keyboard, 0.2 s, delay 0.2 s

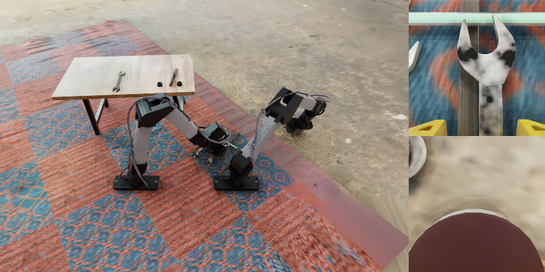R 486 976 1094, -9 92 37, 97 0 23, 64. L 73 969 942, 42 77 49, 75 1 -66, 37. Camera 990, 0 68 73, 100 0 0

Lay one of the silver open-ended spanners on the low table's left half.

R> x4 L> x37
